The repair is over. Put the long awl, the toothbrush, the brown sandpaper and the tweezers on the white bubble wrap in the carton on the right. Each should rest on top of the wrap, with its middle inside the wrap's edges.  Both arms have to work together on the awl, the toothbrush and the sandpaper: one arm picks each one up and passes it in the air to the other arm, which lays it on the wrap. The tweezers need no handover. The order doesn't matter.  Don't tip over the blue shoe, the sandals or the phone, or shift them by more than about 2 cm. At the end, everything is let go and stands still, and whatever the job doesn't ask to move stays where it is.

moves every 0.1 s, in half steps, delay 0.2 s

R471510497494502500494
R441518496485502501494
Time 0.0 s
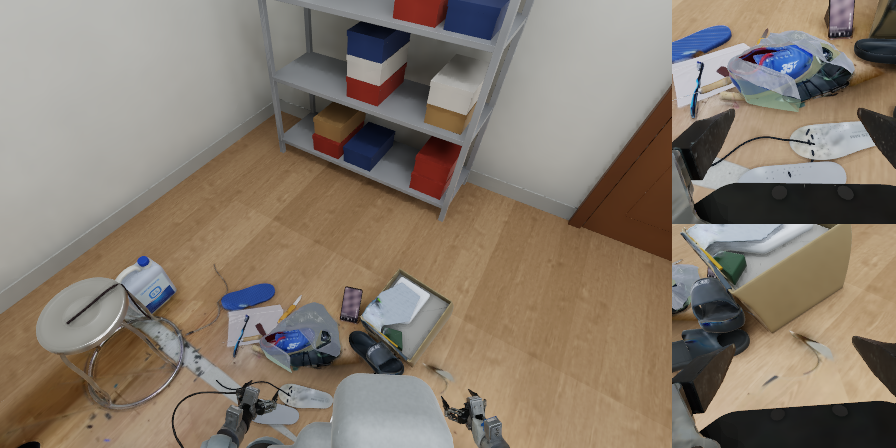C549 R602828340482557580598501522101e617741201 L439829347526557578595499469102e420746207

R399522496480502505486
R382524496477504506489
R369526496475504507483
R370524498476502504488
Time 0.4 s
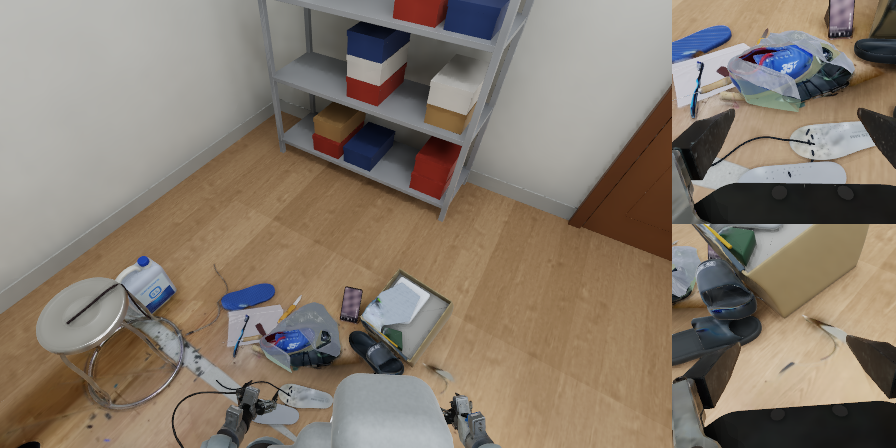C549 R587835338484569571598505518088e613747203 L439829347526557578595499469102e420746207

R370524500477502506482
R372526497475504507488e456576550
R374526498474504505483e534562600
R372528497476502504488
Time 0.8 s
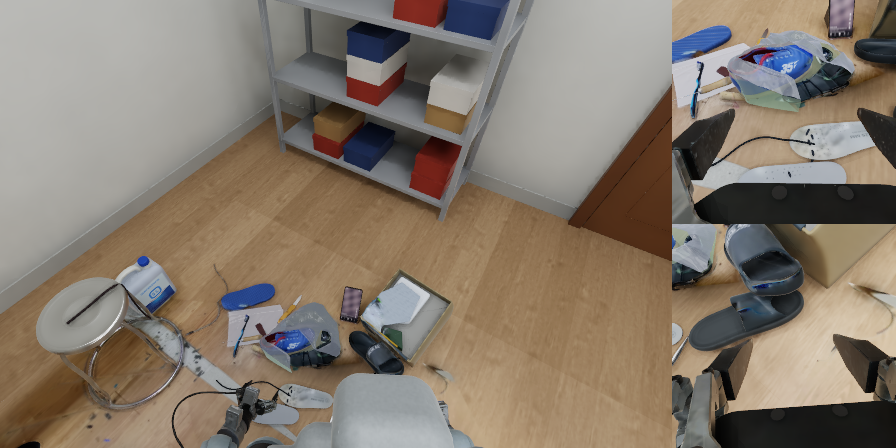C549 R562842335484581556599511512068e607761212 L439829347526557578595499469102e420746207

R378534493475500501482
R373536490473500503488e489568629
R378534497475500502483e456566615
R380538496473502503489
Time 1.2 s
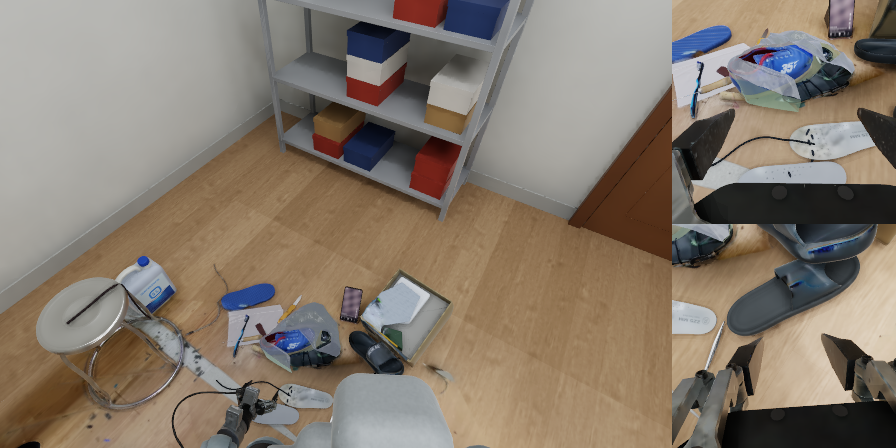C549 R536849333483590540598516506048e607774233 L439829347526557578595499469102e420746207

R383550495472504504486
R390560495472504504491e406542576
R407578495471504502493e419530578
R418592497470504500500
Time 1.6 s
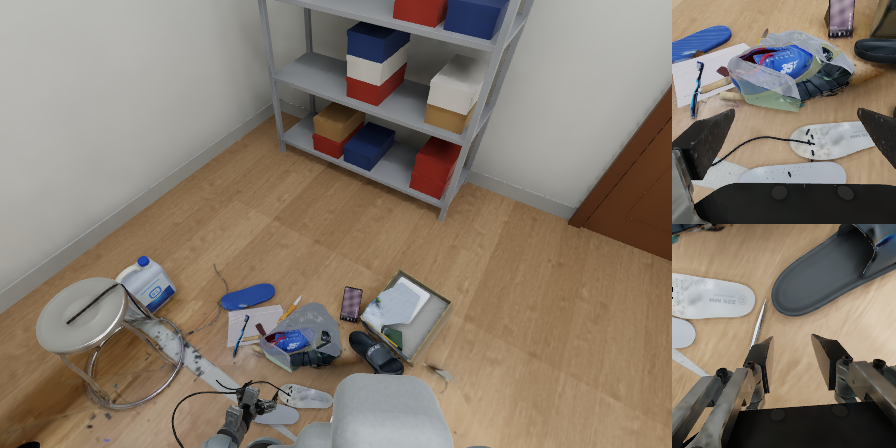C549 R512858331480596521598521500031e592785251 L439829347526557578595499469102e420746207

R448578497478504499500
R468558494485504499500e482502557
R488530496491502499500e505500543
R502510506
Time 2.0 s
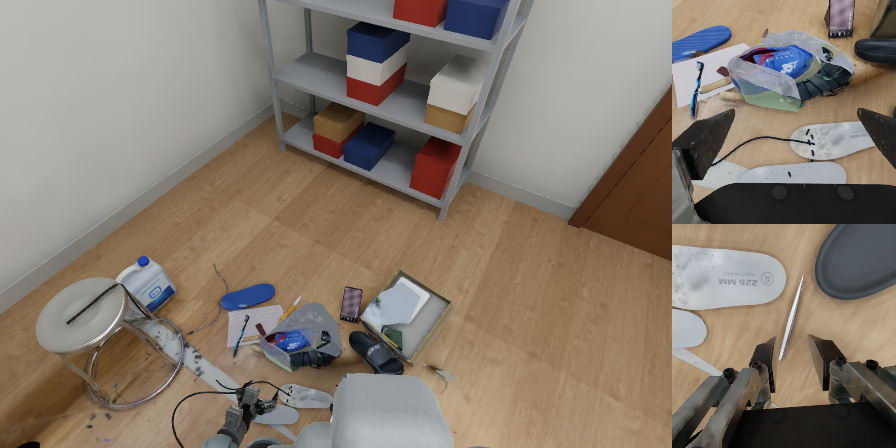C549 R498872330478597506597522493028e580789262 L439829347526557578595499469102e420746207

R503502501
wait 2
R496518495508504493500
R492532488516506486500
R483528476511504490500e504498511
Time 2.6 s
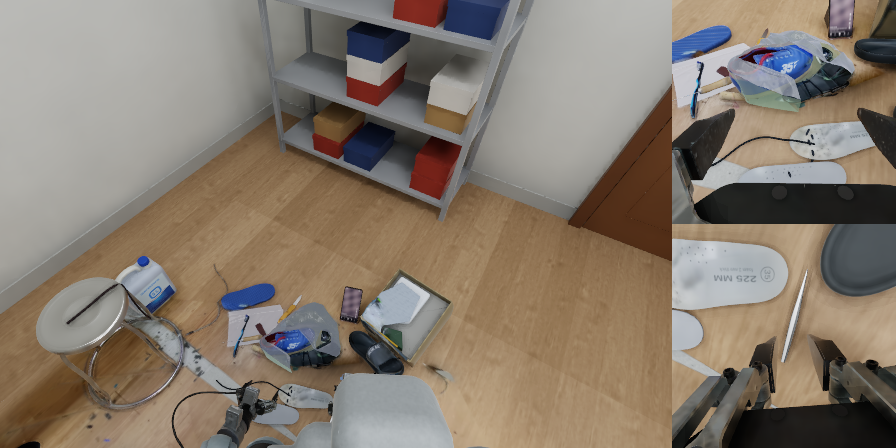C549 R499874332482598509598519492028e581789267 L439829347526557578595499469102e420746207

R488526483e515496531
R501524504
R501522504503500497500
R498518501e511496530
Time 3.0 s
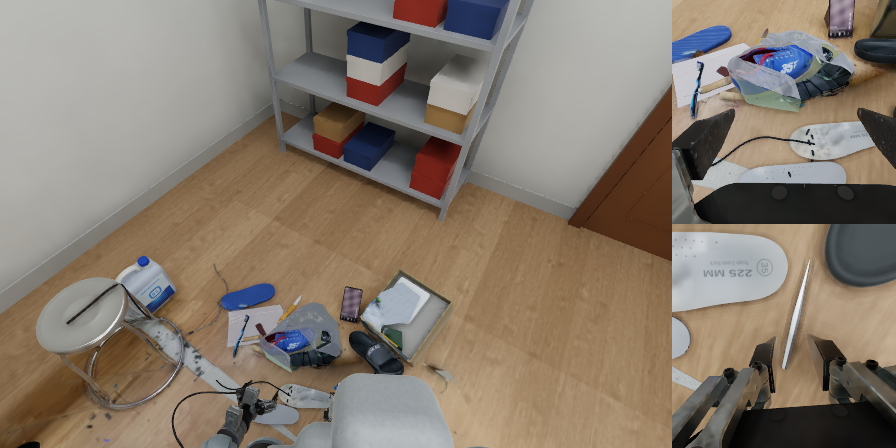C549 R496880329486598514598515491028e581788269 L439829347526557578595499469102e420746207

R494510500e515494537
R503510508
R499514504
R498514501
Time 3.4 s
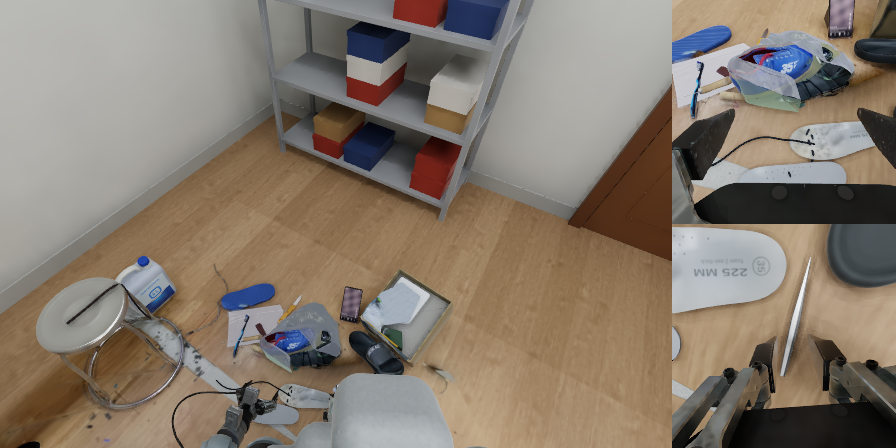C549 R496882329487598515599514491028e582788274 L439829347526557578595499469102e420746207

R497508503500502500486e506496521
R497502503501502502486e509494526
R502502506502500499485
R501504502502500499492
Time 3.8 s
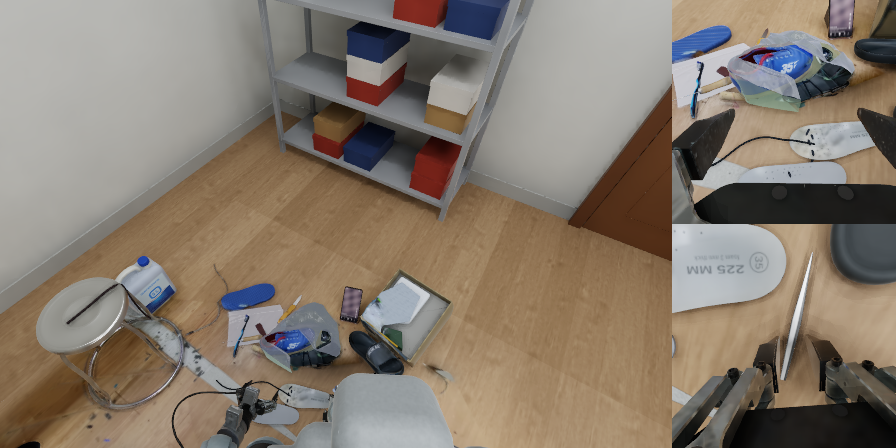C549 R495884329487598515598514490017e582787276 L439829347526557578595499469102e420746207

R496502501500500500487
R496500501500500500490
R498498501500500500492
R500498500500500500493
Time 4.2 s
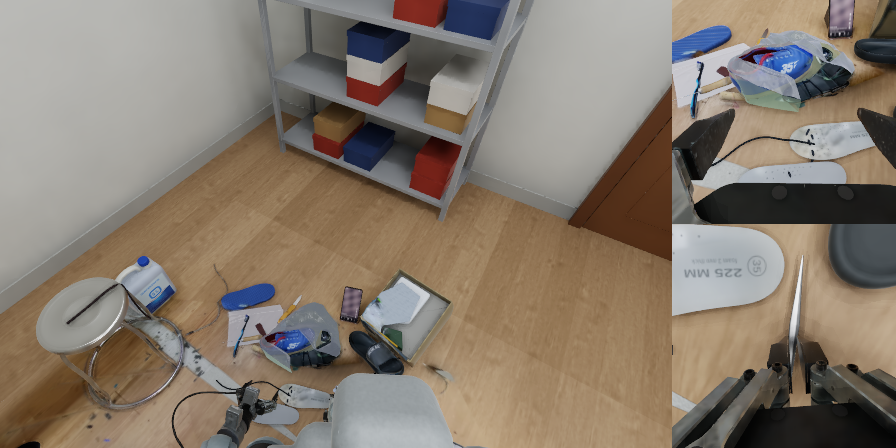C549 R496885329488598515599514491008e583787277 L439829347526557578595499469102e420746207

R498500501500500500493
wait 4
R500480500 L491504512498490494500
R500462500 L483510525495478491500
R499426504 L476514540493466486489
R502402506 L475514549493460481489
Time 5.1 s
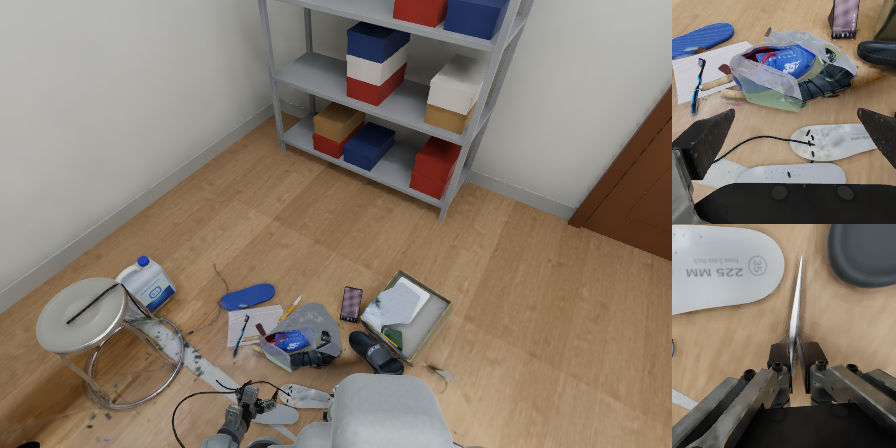C549 R496881329488598515599513491008e584787277 L436830349521558578597496476102e423749208

R500380513 L472514552493458481484
R499372515501502504493e519492523 L470516553491456482490
R507370525503506501493e519488540 L471516555491456482487
R513370536504506501493 L473514556493458479491e539562554
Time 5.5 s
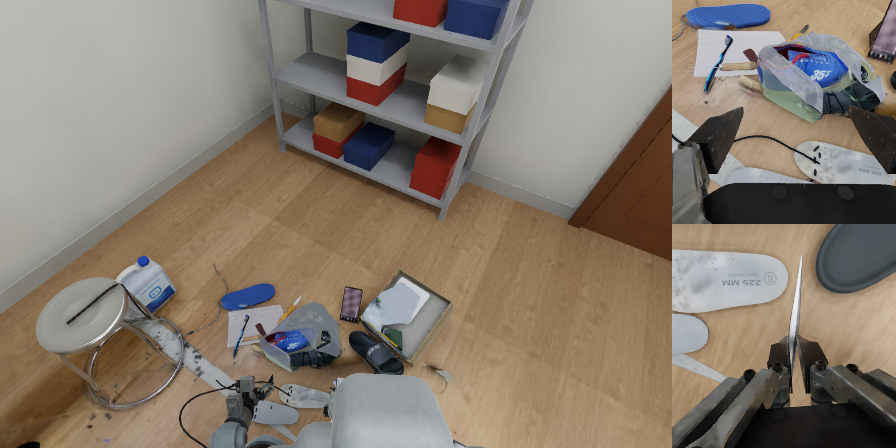C549 R497860330489598513599513490008e588784283 L430834358505562578598483508085e433762213

R525384551503508501493 L471514555493456479487e528556560
R552396581507508495493e575368696 L470516553491458482491
R560420595504512494493e555388631 L475516554493458481488
R565438604504514494493 L470516553493458481492e542552583
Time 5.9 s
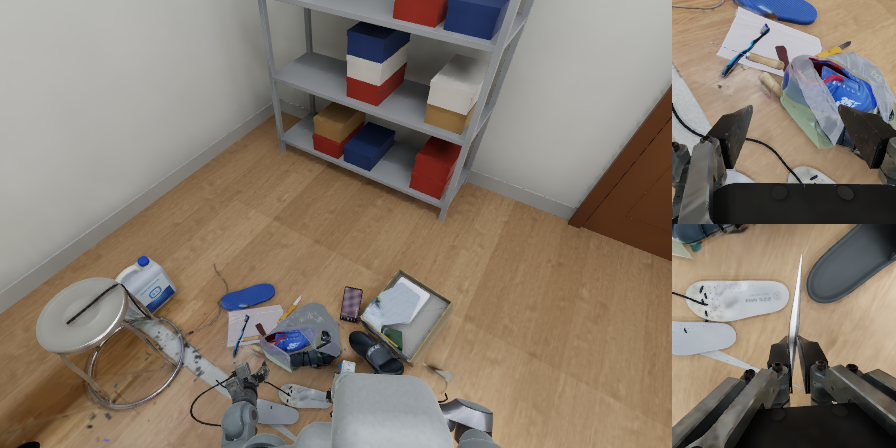C549 R502837338490599513598513482008e598772306 L424838369489568573587471540071e443774225

R569458605500518494493 L470516553491458482487e528544590
R572464606500520494493e534438541 L468516554491458482491
R574466612501522496493e531436538 L475518556493456479487
R576468611501522496493 L470522553491456480492e521526607
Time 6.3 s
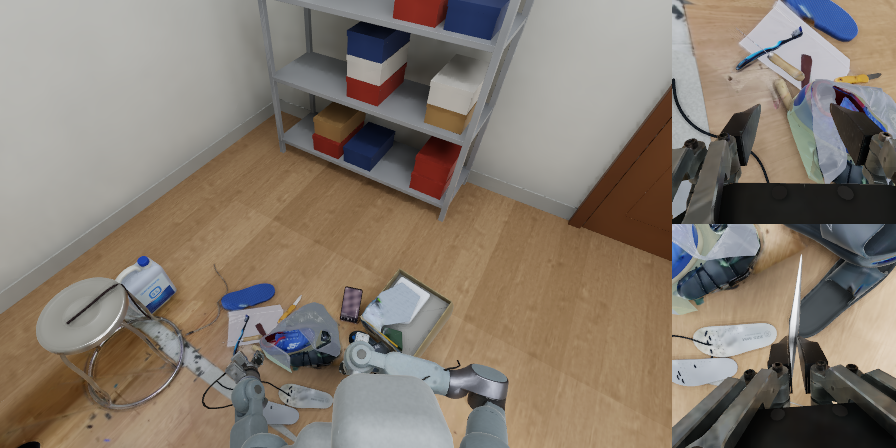C549 R515827358495599514596509472008e605757321 L417842378477574563566464566057e452784243

R576470611500522494493 L471524555491456480489e497516605
R574470607500522494493 L468528554489458483492
R575472609500522494493e511440532 L475538554491458482490
R576478607498522494493e508436535 L474544552491458480493e492496607
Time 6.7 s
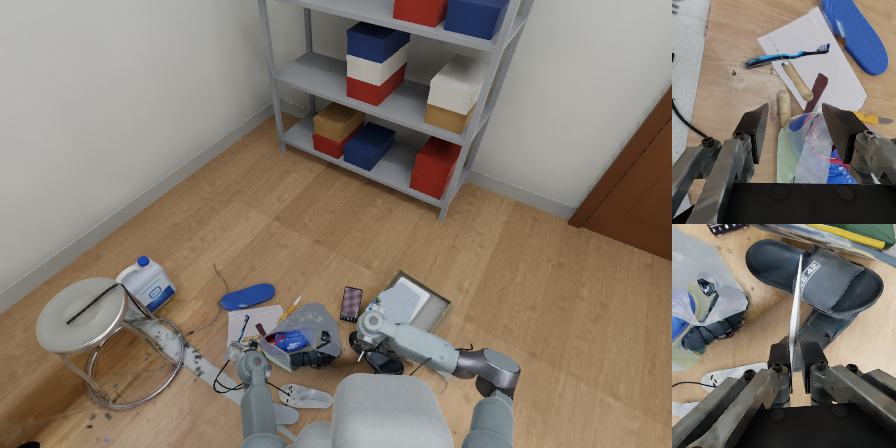C549 R529821379500599514591505458008e609746327 L410847388470582548536463586044e457789264

R583490613500520494493 L474556547491458480493e472488606
R581506609500520494493 L466562548489458483495
R572530602499518496493 L476586547488458479500
R567544599499516498493e468484524 L476598547488456479500e468456624
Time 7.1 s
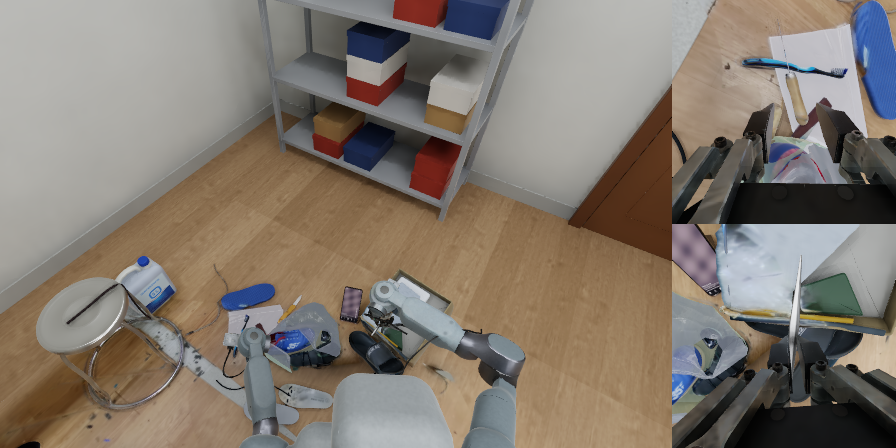C549 R544819401506599513585502447008e608738333 L404857398469589534502465594036e456787287

R558540573499512496493e471486521 L484582531490468484500e461460593
R547528549499508496493 L486558515490482491500
R521516522 L498532505496492495500
R511506507 L500512500
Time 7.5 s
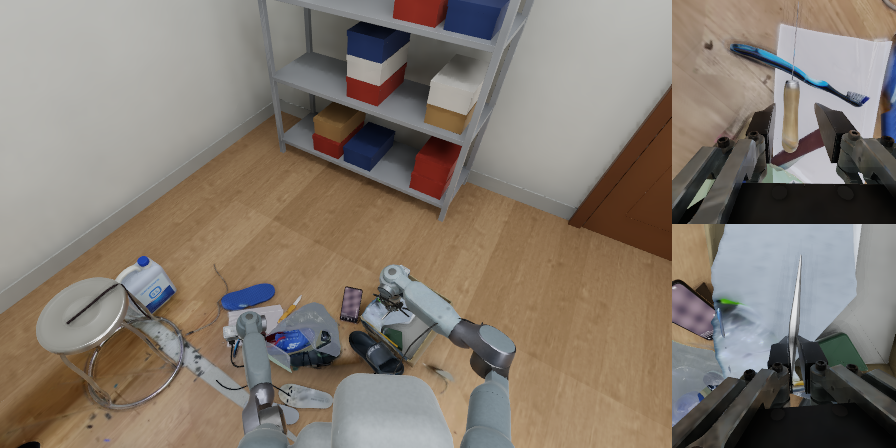C549 R554826416508599512581501441008e604736336 L400872406472594522476471593035e452781305

hold
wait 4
R501514502 L498516507499506503500
R501524502500502500493 L498530513498512505500
R504524499 L500526511498512505500
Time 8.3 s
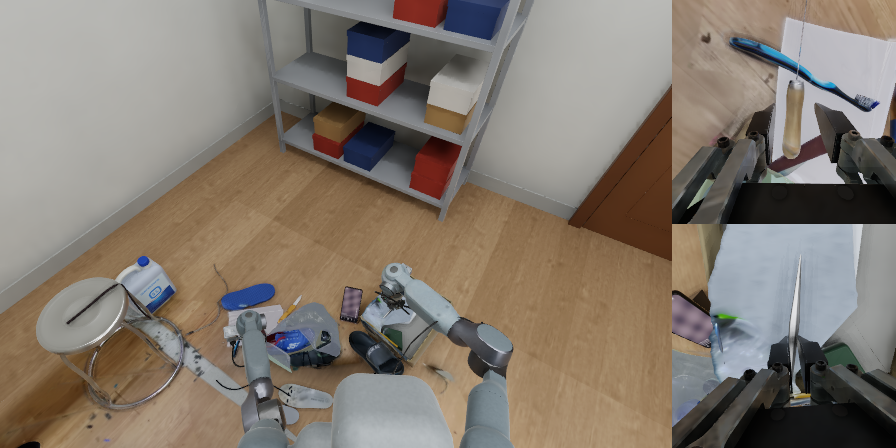C549 R556827417508599512580501440008e602736337 L400874407472594522476471593035e451779309

R503524497 L498520507499506503500
R504522499 L496518506
R501522497 L496516506
R503518497 L498514505e481488513
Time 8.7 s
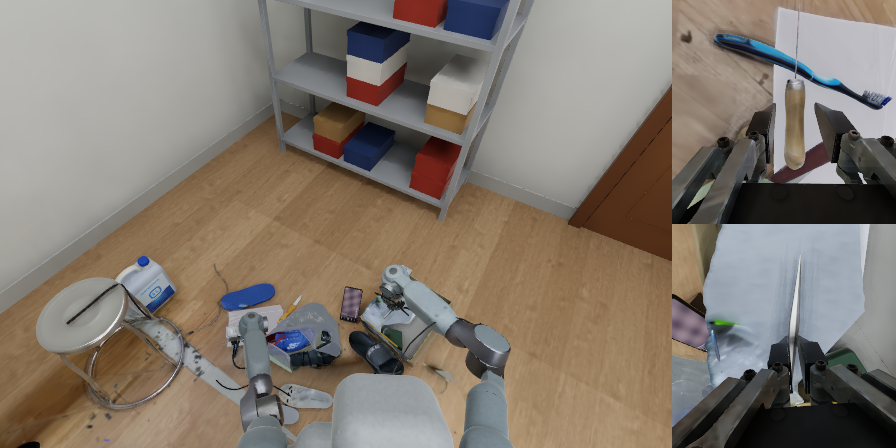C549 R556831418508599512580501439008e601737337 L400880408471593522482472594035e449777311

R501512497500502500493 L498508505e482490509
R501514497 L493508505
R499516498 L498510507
R501516496 L499508503
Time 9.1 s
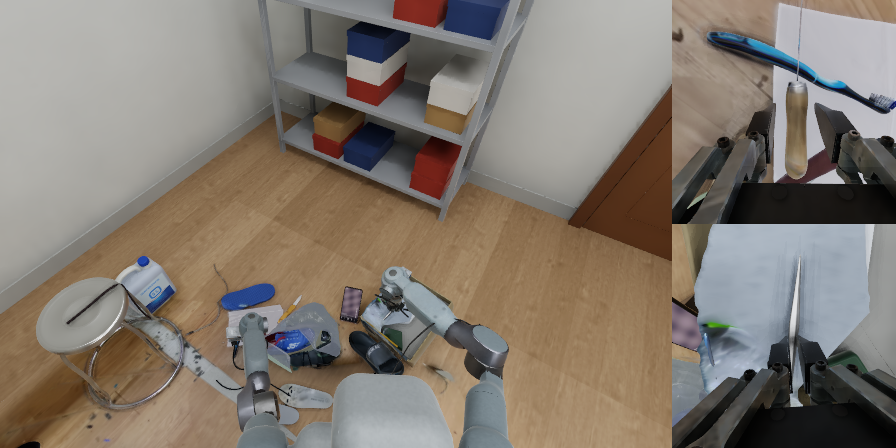C549 R556834418508599512579501439008e601738336 L400882409471593522482472594035e447775313

R501508496 L496502501498502501489
R501504497e498492505 L497500503498502501489
R501504497e498492505 L496498506501502502488
L498500505501500502493
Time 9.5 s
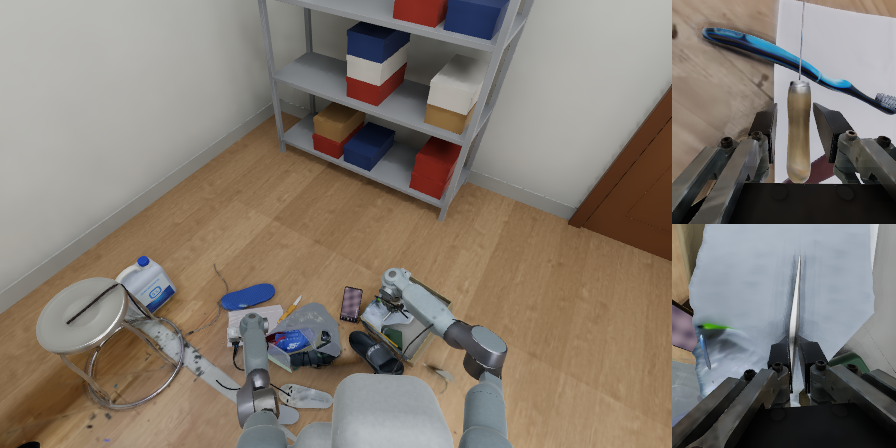C549 R556836417508599512579501439008e600739336 L399884409471593522482473595026e447774315

R503500501500502500514 L498500501500500500477
R502500499498502501513 L501498502500500500480e491498499
R501502497498500501510 L499498503500500500481
L496498499499502503481
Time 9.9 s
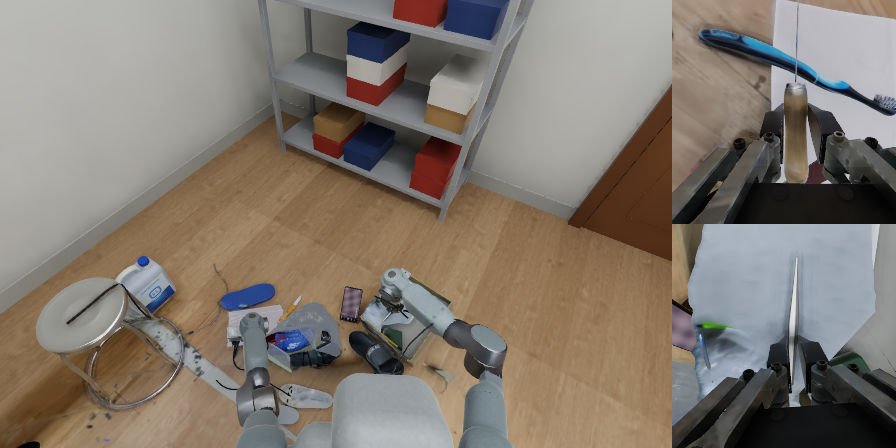C549 R557836418508599511579500438017e600738337 L400884410472593522482472594020e446774315

L498500501500500500481
hold
hold
hold
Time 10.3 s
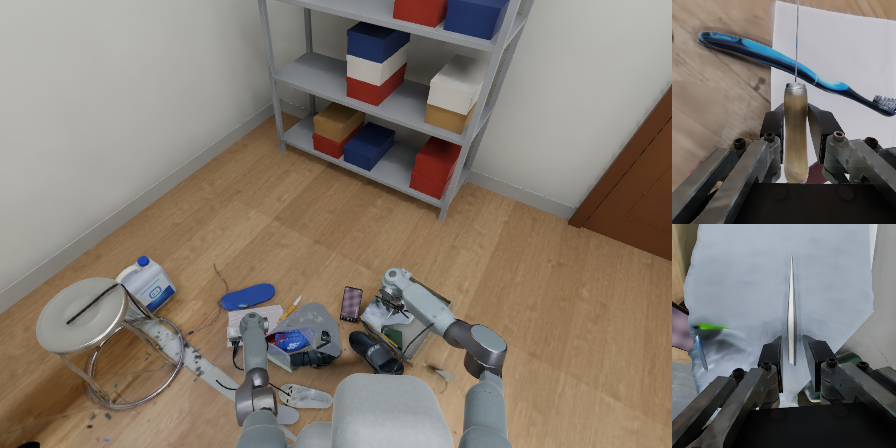C549 R556836417508599511579500439019e600738337 L399884409471593522483472595020e446774315

hold
hold
hold
R498478501 L500480500
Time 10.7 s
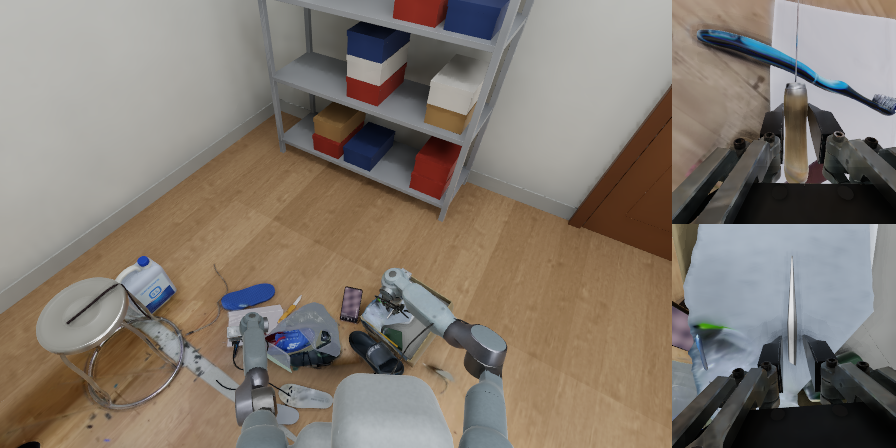C549 R556836417508599511579500439019e601737337 L399884410471593522483472595020e445774314

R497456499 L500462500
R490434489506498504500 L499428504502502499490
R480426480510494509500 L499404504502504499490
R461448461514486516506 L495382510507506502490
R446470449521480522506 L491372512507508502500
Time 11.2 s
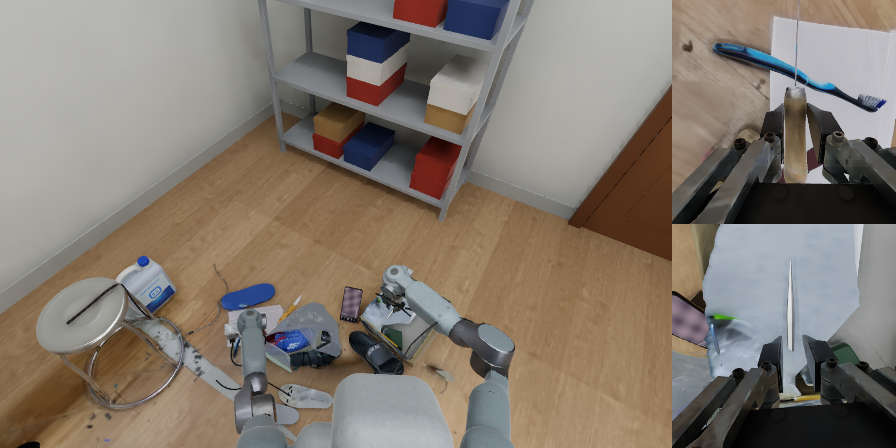C549 R555825415505599514580504440019e608736334 L399872409472594521483474595004e445777309

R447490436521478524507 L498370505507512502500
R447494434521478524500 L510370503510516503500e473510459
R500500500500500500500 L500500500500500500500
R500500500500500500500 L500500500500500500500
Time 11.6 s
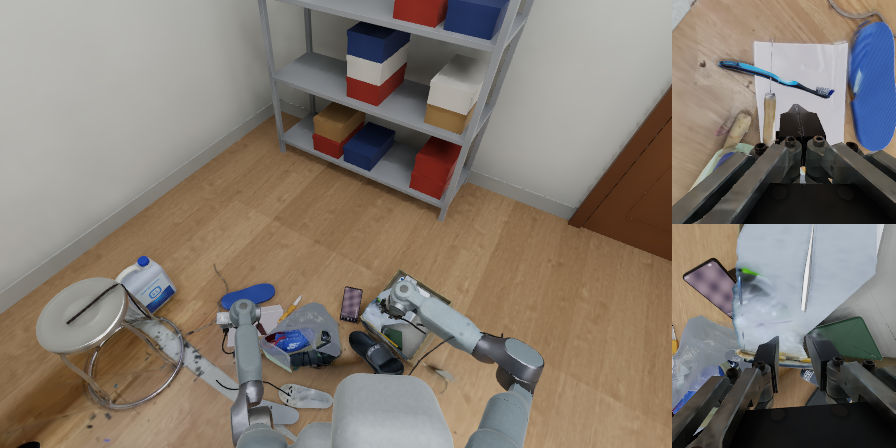C549 R545821405486595529585526454027e620736326 L400847409474593527491470595000e443779303

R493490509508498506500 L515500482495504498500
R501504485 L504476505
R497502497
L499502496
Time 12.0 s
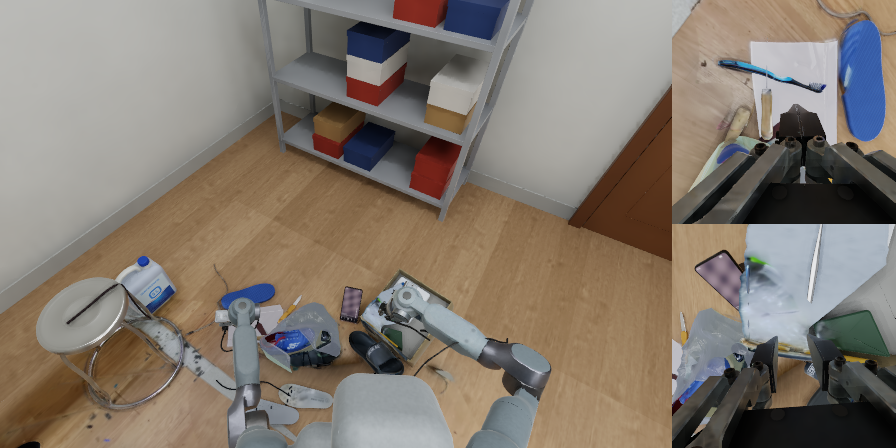C549 R545821406486595529585526454028e623736324 L400846410474592527491469595000e441780302

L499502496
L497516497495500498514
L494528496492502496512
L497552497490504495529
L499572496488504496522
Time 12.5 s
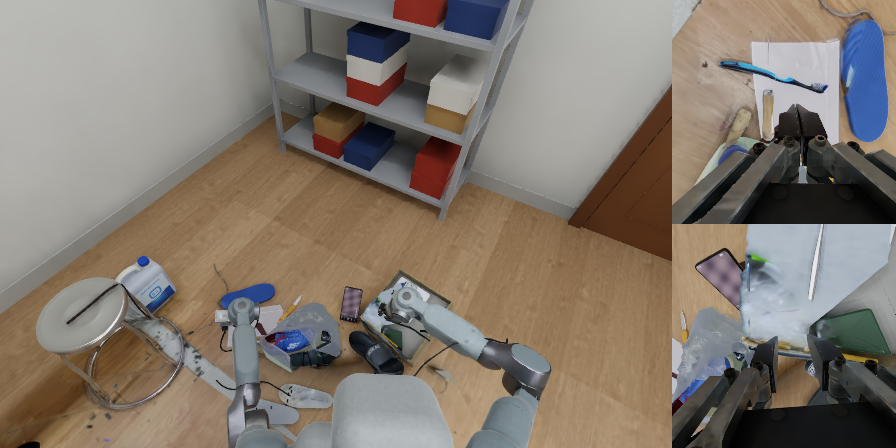C549 R545821405486595529585526454028e623737323 L399849409475593525491472596010e441779303

L516594490488504496517
L526604489493502498507
L529586487
L526562489
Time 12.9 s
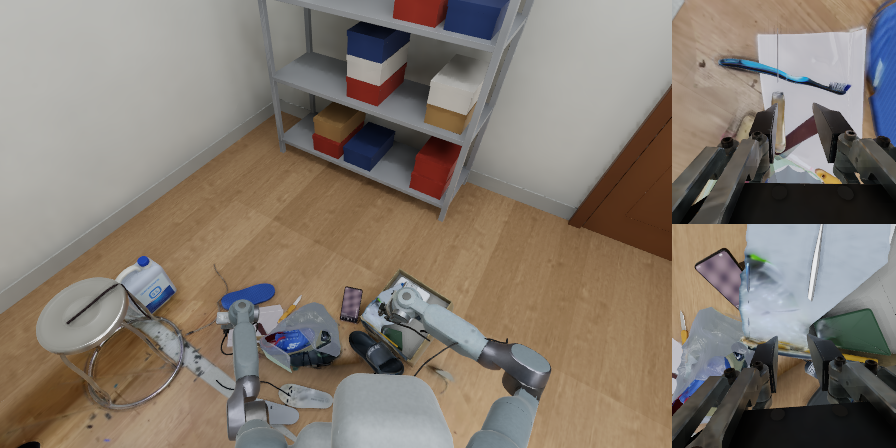C549 R545821405486595529585526454028e623737323 L400865409477595521493477597033e441777307

L510526499
L504506501
L505500502
L505498502
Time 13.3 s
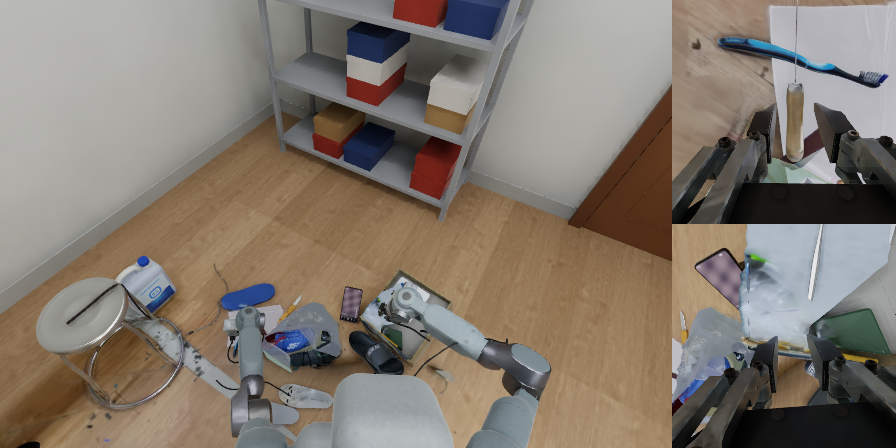C549 R545821405486595529585526454028e623737323 L403873407477595519493479598034e442777309

L505500502
L505500502
hold
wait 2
L499516504
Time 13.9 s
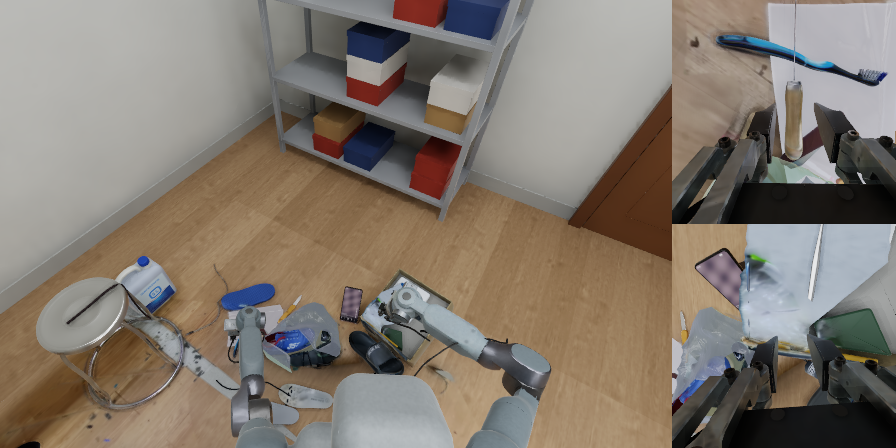C549 R545821405486595529585526454028e623737323 L403873408477595519493479597034e443776309

L499530509
L501530504
L500526500
L501524502
L500520500
